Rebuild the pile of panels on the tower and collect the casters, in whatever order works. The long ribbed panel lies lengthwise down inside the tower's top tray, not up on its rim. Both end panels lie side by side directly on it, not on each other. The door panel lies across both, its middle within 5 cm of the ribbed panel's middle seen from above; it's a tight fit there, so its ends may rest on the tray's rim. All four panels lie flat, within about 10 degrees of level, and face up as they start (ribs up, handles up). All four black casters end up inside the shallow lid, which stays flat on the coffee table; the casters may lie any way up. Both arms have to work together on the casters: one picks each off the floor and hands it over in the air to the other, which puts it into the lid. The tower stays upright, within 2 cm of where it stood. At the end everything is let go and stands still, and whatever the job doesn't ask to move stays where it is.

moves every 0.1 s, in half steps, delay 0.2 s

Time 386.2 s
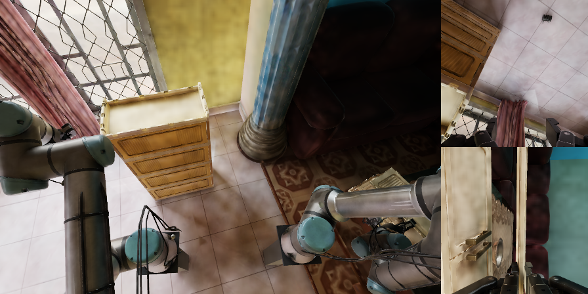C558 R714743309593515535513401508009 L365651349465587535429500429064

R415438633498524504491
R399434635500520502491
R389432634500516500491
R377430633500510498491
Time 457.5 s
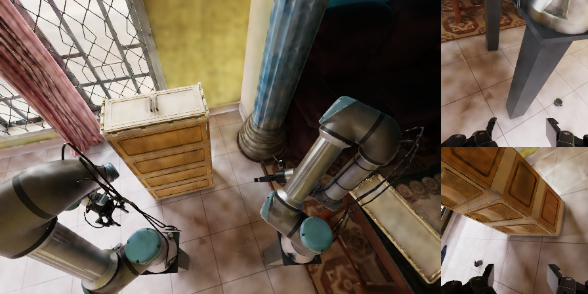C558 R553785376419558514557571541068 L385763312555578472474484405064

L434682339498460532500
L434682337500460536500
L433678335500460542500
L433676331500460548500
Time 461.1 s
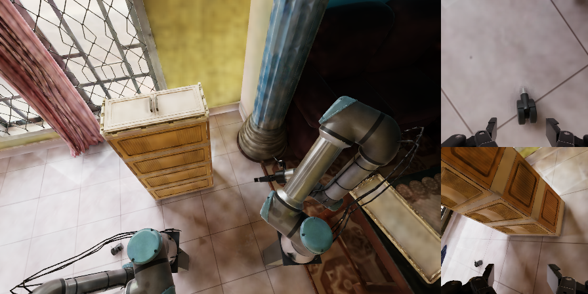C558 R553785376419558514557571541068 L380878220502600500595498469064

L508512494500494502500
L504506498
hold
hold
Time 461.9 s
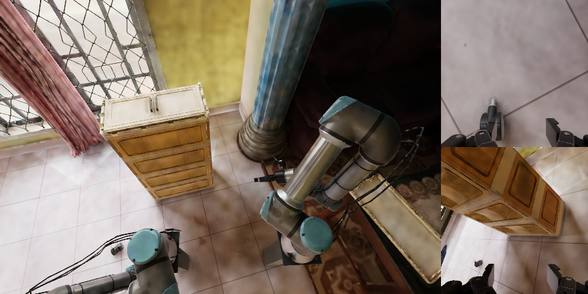C558 R553785376419558514557571541068 L383883217500600500597500477064

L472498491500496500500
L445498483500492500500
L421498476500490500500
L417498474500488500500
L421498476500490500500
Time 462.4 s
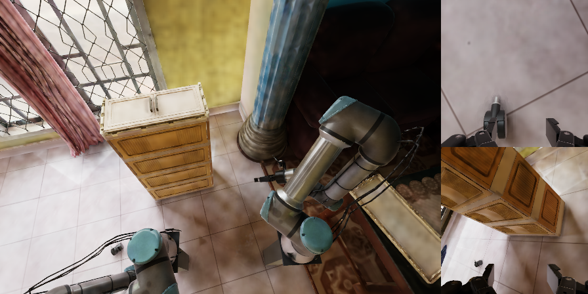C558 R553785376419558514557571541068 L379883216500600500598500479064

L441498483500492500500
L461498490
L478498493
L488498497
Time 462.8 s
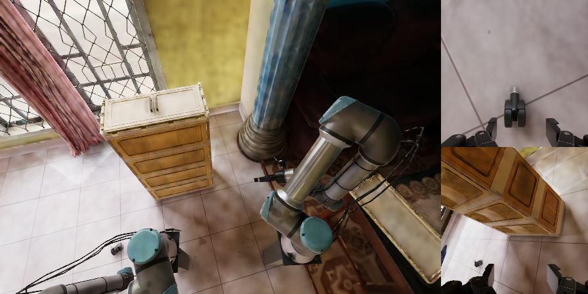C558 R553785376419558514557571541068 L372883214500600500598500482064

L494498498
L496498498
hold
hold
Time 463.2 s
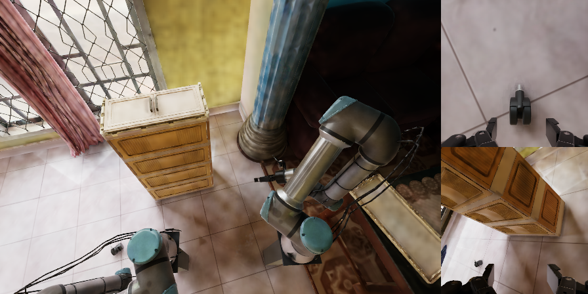C558 R553785376419558514557571541068 L370883213500600500599500483064

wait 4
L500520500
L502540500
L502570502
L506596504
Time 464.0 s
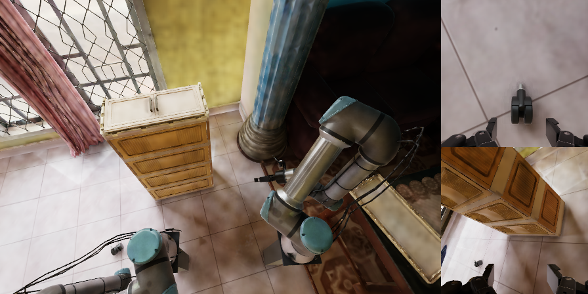C558 R553785376419558514557571541068 L369883213500600500599500483064

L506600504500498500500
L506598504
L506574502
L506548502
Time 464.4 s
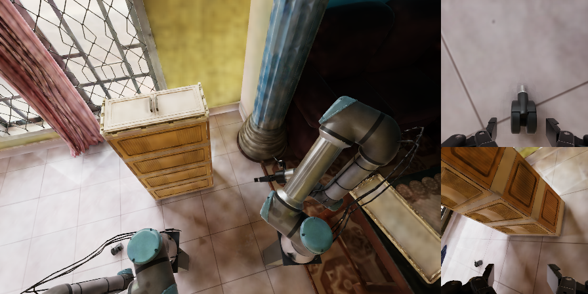C558 R553785376419558514557571541068 L369893213500600500599500484064

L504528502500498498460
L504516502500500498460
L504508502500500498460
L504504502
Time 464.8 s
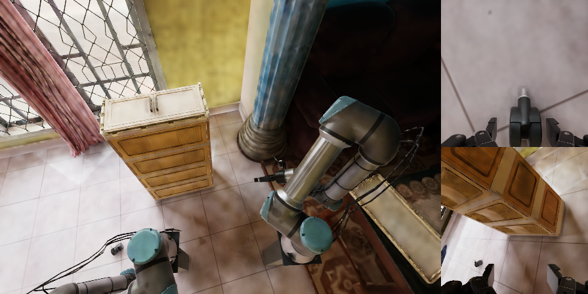C558 R553785376419558514557571541068 L369900213500600500599500484064

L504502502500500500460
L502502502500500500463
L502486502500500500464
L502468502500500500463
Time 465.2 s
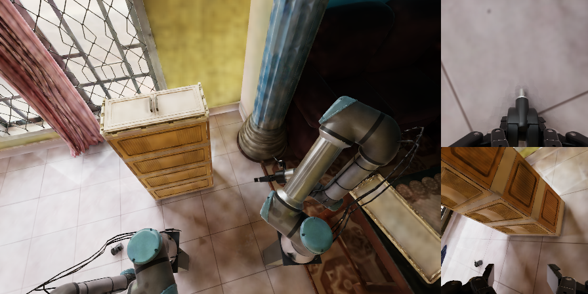C558 R553785376419558514557571541068 L369901213500600500599500484037

L502436502500500500463
L498406498
L498402498
L498406498
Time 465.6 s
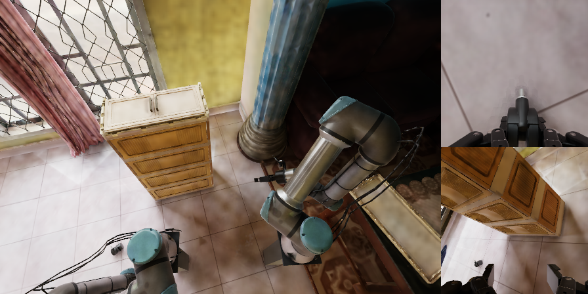C558 R553785376419558514557571541068 L370898214501600500599499484037

L498430498
L498454498
L498472498
L498484498
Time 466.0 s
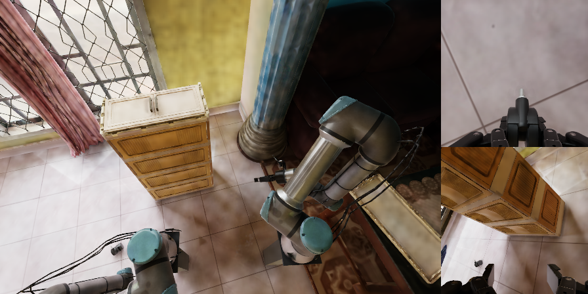C558 R553785376419558514557571541068 L370887214501600500599499484037

L498490498
L498494498
hold
hold
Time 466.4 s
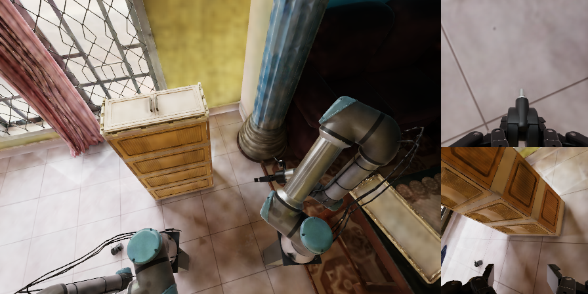C558 R553785376419558514557571541068 L370885214500600500599500484037

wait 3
R498504498488506505500 L507494516500510492490
R496508496478512507500 L514484531501520486490
R491518490453526514500 L529462565501542472490
R487526487433536519500 L541442592502562460490
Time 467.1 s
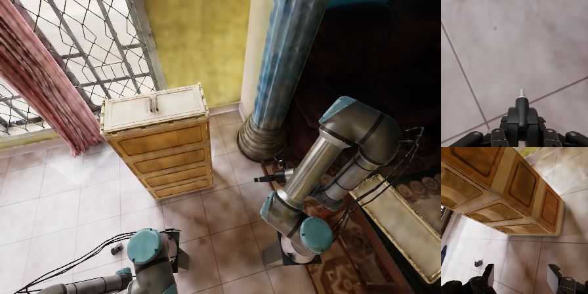C558 R553785376419557513557572540068 L370884214501600500599499483037

R483532483415544522500 L552424615505580450490
R481536481403550525500 L561410631507592444490
R481538479395552525500 L567398639511598441490
R479540477391552526500 L573390642513602441490
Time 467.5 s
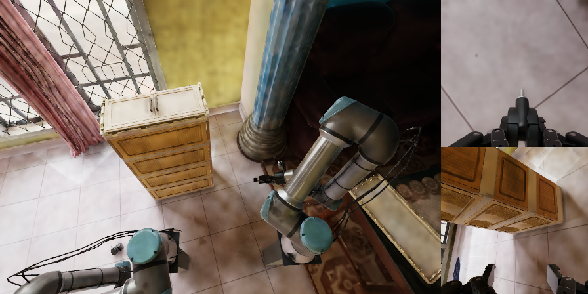C558 R551788375417555510555582513068 L374878224515599499591486461037

R479540477389552524500 L578384646517604441490
R479542477387550522500 L580380648521604441490
R479542477385548522500 L584374652525604443490
R479542477385546520500 L586370654527604443490
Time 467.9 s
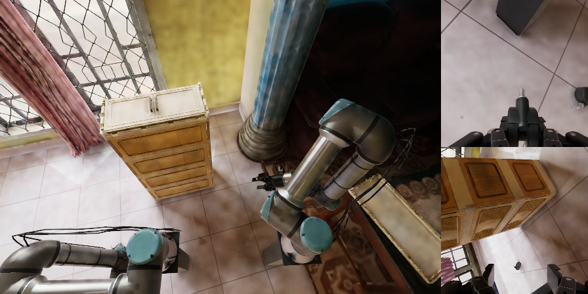C558 R549793372413548505542581459068 L383864244540591492556469424037

R479542477385544518500 L592366655531602442490
R479540477383544518500 L596364657533602442490
R479540477383542516500 L600366657535598444490
R479540477381542516500 L602368655535596446490
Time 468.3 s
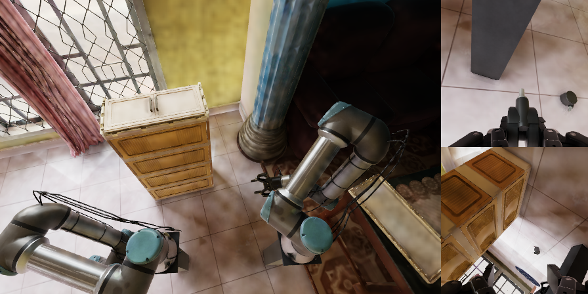C558 R547797370410543501526558423068 L391851260553583483517470406037

R479540477381540514500 L606374653537594450490
R479540477381538514500 L610378651538592452490
R479540477380536512500 L614388646540590456490
R479540477378534512500 L619396642542590458490
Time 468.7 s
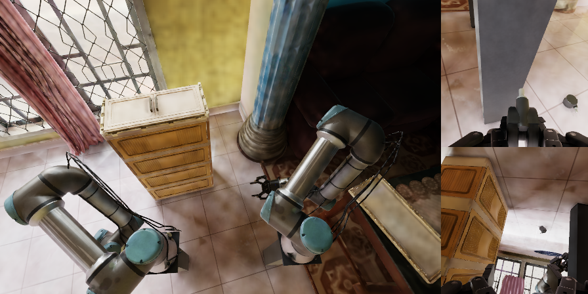C558 R544802367407537498508514401068 L403835280562573471472486405037

R479540477378532510500 L625410638546590460490
R479542477378530510500 L631420633548592461490
R479542477378528508500 L639434629552594463490
R479540477378528508500 L645444627556596465490
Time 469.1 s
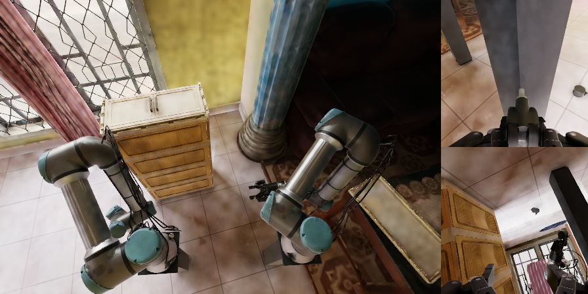C558 R542807364405530495494464407068 L416823298561569460438510422037

R481540477378526506500 L652458620562596467490
R481538477380524506500 L658466616564596467490
R483534479396518505500 L662478608568596466490
R485528483412516505500 L665486602570594468490
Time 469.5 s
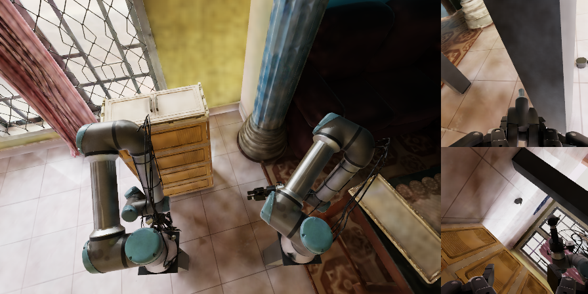C558 R540812362403523493486423437068 L433816314554570454417535457037

R489520489440510503500 L667494596572594468490
R492512492462506502500 L669500589574592468490
R496506496480502501500 L673506585577590470490
R498504498490502501500 L674512581579588470490
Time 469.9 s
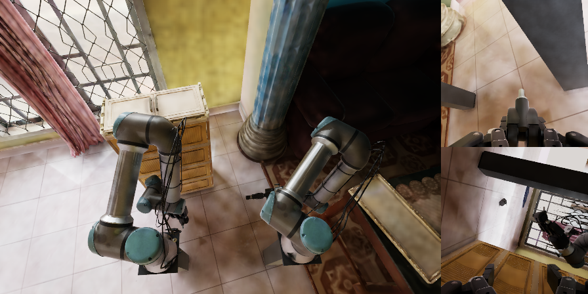C558 R538815360402518491485405471068 L452814327545578456415552504037

L676516579583586472490
L678518577585584474490
L680518575589580475490
L682518573591576475490
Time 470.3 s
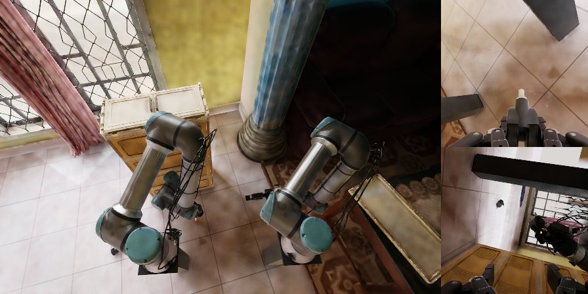C558 R538816359402518491485404477068 L473816338541585467432552551037

L686516573595572477490
L690516570599568477490
L688512568599558479490
L684510565599552479490
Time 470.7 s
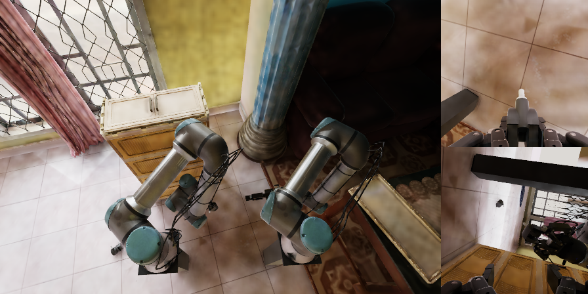C558 R538816359402517491485404478068 L494818348542590488460531586037

L657506554583538484490
L628502541569528486490
L588500528548518490490
L553500515530510494490
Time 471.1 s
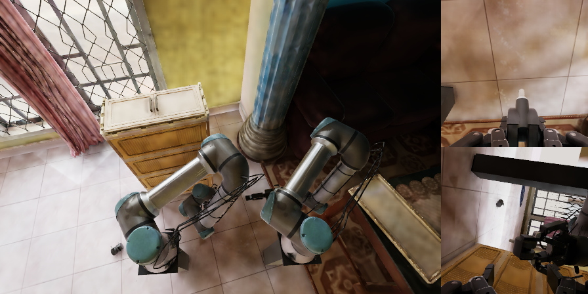C558 R538816359402517491485404478068 L516820356549586513482495598037

L528500507516506497490
L512500503508502498490
L506500500
hold
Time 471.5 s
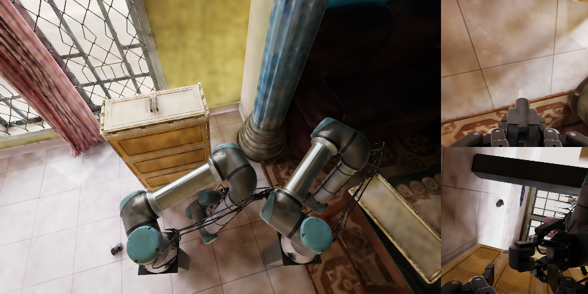C558 R538816359402517491485404478068 L524820358553581523487481597037

hold
hold
hold
hold
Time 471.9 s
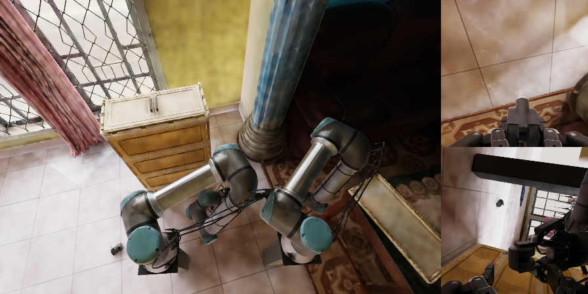C558 R538816359402517491485404478068 L525820358554581524487479597037

hold
R482502497
R466504496
R435508491
R409512489
R405512487
R407512487
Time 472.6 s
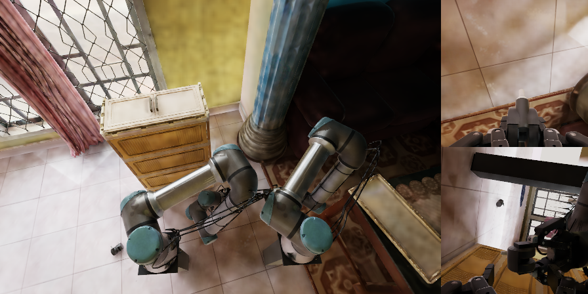C558 R534817359402518491485404478068 L525820358554581524487480597037

R433508489
R456506492
R476504495500500500460
R486502497500500500460
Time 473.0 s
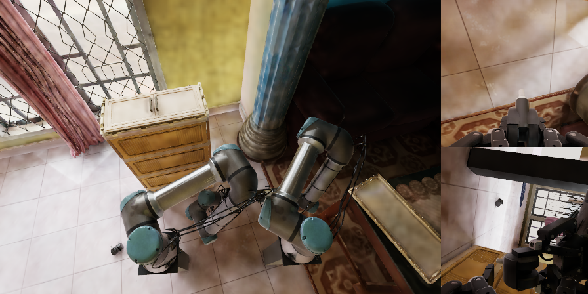C558 R524818358402518491485404478068 L524820358554581524487480597037

R494502496500500500460
R496500498
R498500498500500500460
R498500498500500500460
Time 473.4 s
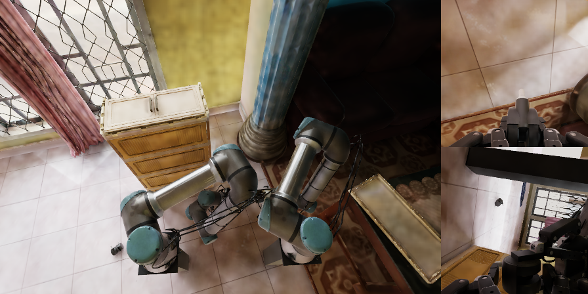C558 R522818357402518491485404478053 L524820358554581524487480597037

R500500498500500500460
R500500498500500500460 L502500500500502500535
L502500500500502500535
L502500500500502500535
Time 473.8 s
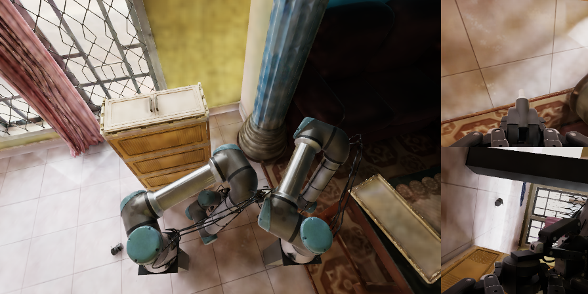C558 R521818357402518492484404477047 L524820358553581524487480597037

L502500500500500500536
R518498501 L490484497500500500533
R538494504 L480470493500500500516
R577482508500498500490 L458456466494498508500
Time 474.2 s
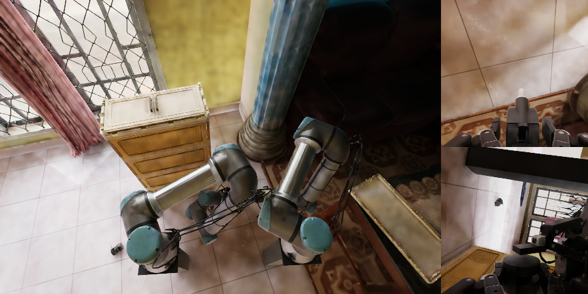C558 R521818357402518491485404478047 L525820358554581524488479597070

R611470514502496498490 L441446443491496516500
R651450522504494492490 L433480395480492539500
R680432525507492488490 L428516355473490559500
R702416528511492483490 L423550322472488576500
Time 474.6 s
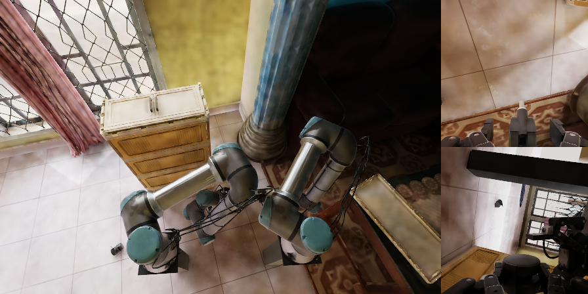C558 R529816358402518491485404478047 L521815355551583523488481597072

R714406525513494481490 L418570302474490587500
R722400525515500477490 L409576292483492589500
R725398522517504475490 L403578289489494591500
R725398522519508473490 L399578289496496584500
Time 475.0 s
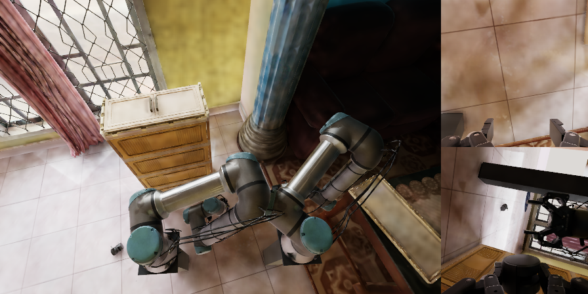C558 R551807361404524488480406473047 L513820335525596513488490599072

R727398520521512471490 L395578291502496578500
R727396518522516469490 L391582295505494568500
R727396516524520467490 L389586297509492560500
R729396514528524463490 L386592302509488552500
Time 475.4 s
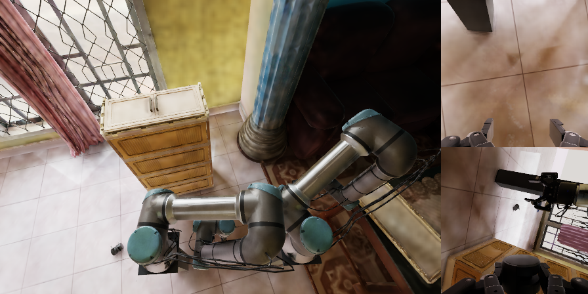C558 R578795364407535493469411467047 L502830309489599509490490599072

R729398514530526460490 L384596304510486544500
R731398510534528456490 L382600308508484536500
R731398508536530452490 L380604308508482530500
R733400504539528446490 L378606312505482524500
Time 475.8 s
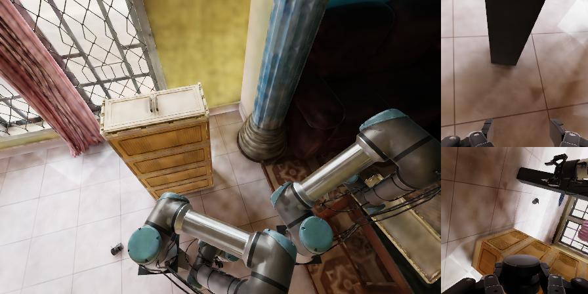C558 R605783367413548507453421461047 L489841284467594510488485598072

R734400500541528444490 L378608312503482520500
R736404496541526438490 L378610314501482516500
R738406492541526434490 L376610314497484512500
R741414482536526430490 L374610316493486510500
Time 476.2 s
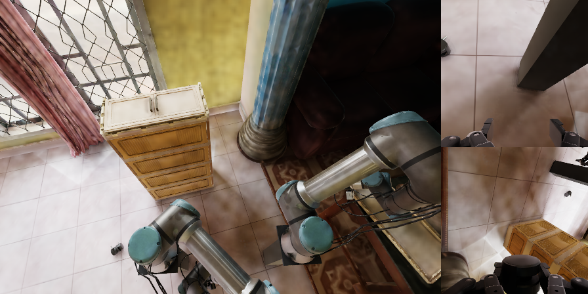C558 R633771368426563525433439457047 L476853260457590509483482597072

R743420473532526428490 L372610316488490507500
R744432461522532429490 L370608318484492503500
R746444451514540431490 L368608319480494501500
R741460440503554442490 L373602330478494499500
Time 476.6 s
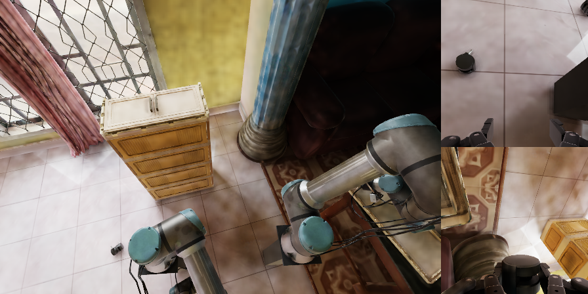C558 R661761366450575543415467458047 L462867237453588504477484596072

R735472432496566452490 L380594340476496497500
R699496436494566464490 L399576371478496497500
R665518441493562474490 L419562396480496497500
R614544456495546484490 L444540433486498499500
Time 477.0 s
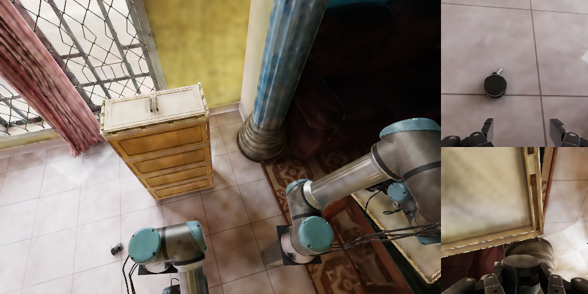C558 R690757360480583552403491476047 L447879215454589495475493597072

R575564470497530490490 L466526462492498498500
R541574482498518494490 L481514481
R521576489500510498490 L492508492
R512558493500504498520 L496504498
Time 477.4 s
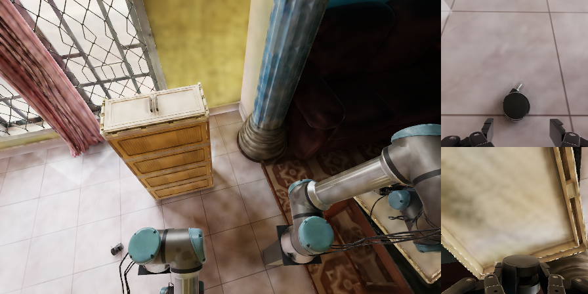C558 R706761354498585553400499497047 L439885205455588488474499597072

R506538496500502500520
R504522496500500500520
R502510498500500500520
R502504498500500500519
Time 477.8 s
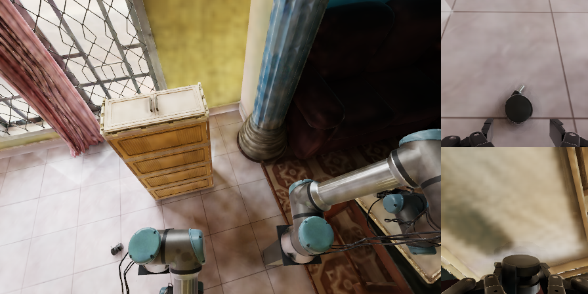C558 R707768354500585553400500499048 L438886204455588488474500596072

R504500498
R504500498
R504500498
hold
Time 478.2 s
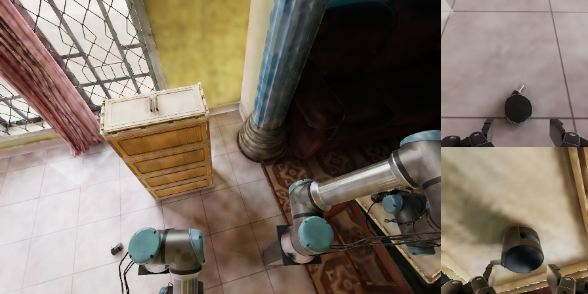C558 R707769353500585553400500499067 L438886205455588488474500596072

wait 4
R498484498 L490516497
R498468496 L480532491
R500446492 L463560486
R499428488 L451584482
R499418486 L451588482
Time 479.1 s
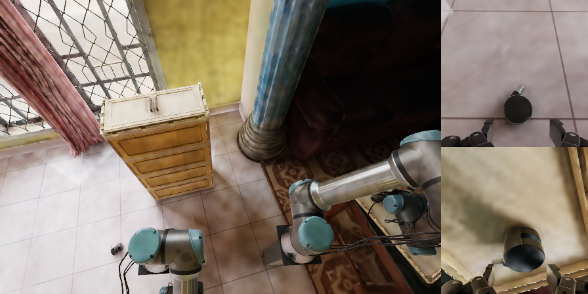C558 R708768353500585553400500499067 L438887204455588488474500596072

R499410484 L453588484
R499414486 L465564490
R501418486 L478542493
R501440490 L488524497500500500460
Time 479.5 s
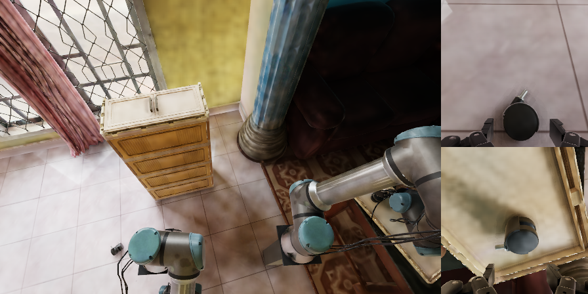C558 R708758351499585553400500499067 L431898202455588488474500596072

R502460494 L494512498500500500460
R500478496 L496506500500500500460
R500488498 L498504500
R500494498 L498502500500500500460
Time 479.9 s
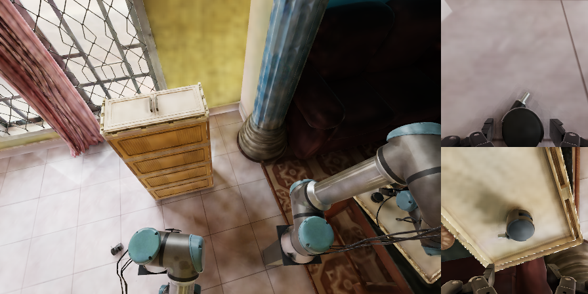C558 R708751350499585553400500499067 L430901202455588488474500596066

L500502500500500500460
L502486502500500500460
L506470502500500500460
R500504502 L510440503
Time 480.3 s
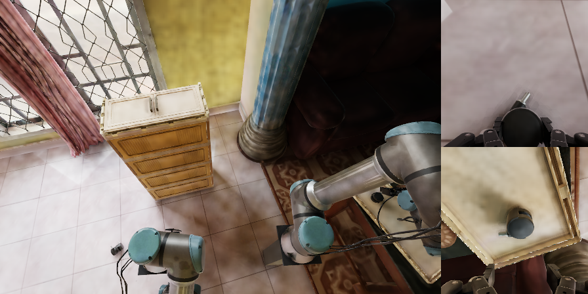C558 R708750350500585553400500499067 L430901202455588488474500596050

R500504502 L514410501
R500504502 L514406501
R498504502 L512410501
L508434500
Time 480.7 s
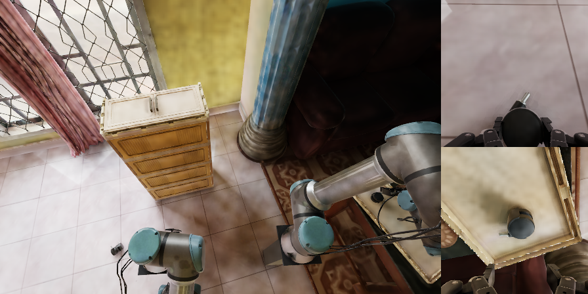C558 R708750350500585553400500499067 L431895202455588488474500596050

L506456500
L504474498
L502484498
L502490498
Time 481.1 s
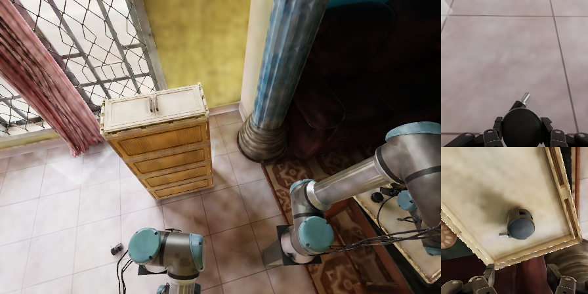C558 R708750350500585553400500499067 L432887203455588488474500596050

L500494498
L500496498
hold
hold
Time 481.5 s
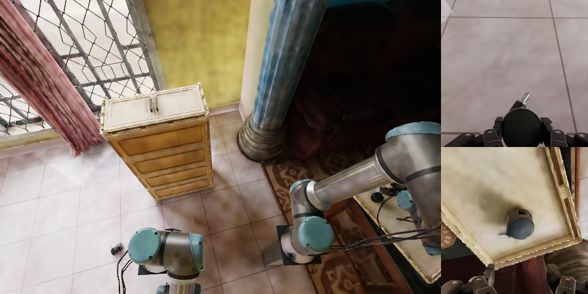C558 R708750350500585553400500499067 L432886202455588488474500596050

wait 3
R484506505500490498500 L515498513506492502490
R467512512500480498500 L529496527510484503490
R425526526500458496500 L563490561522464507490
R388536540502438494500 L591486589534446508490
R350548550504420494500 L620480622543426510490
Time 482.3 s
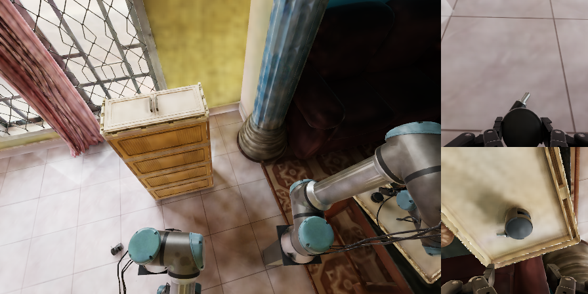C558 R706751351498585553400501496067 L434885204454588488471498596050

R323556557508408494500 L642476645549412510490
R303564558510406499500 L654474660548400506490
R293568559512410503500 L659472670546394504490
R286574551509426516500 L657470674542392498490
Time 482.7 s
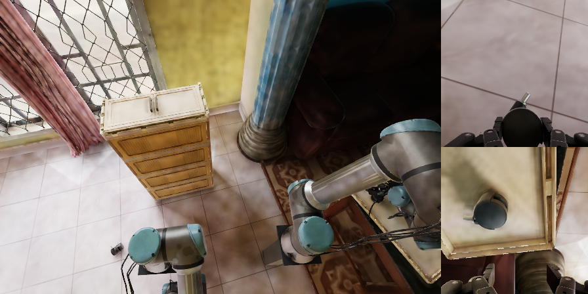C558 R690756356485585551406503466067 L447883216455588489446482582050

R282578545505440528500 L655470676540392494490
R281582533496464542500 L651470678534392490490
R283586523487482553500 L649470679529390486490
R282590513475496561500 L645468681523390481490
